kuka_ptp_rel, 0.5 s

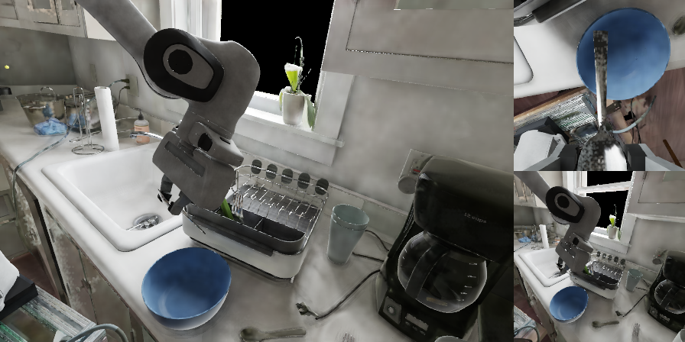R joints -46 -4 -8 -138 -15 107 25, 187 -334 229, -45 21 -87, -44 -90 1, 32. Camera -109 -601 483, 85 32 -42, 40 -91 11

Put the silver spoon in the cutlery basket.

PTP_REL {A1 6.43, A2 8.94, A3 6.23, A4 16.81, A5 -0.79, A6 -26.65, A7 2.92}
GRIP(25.8)
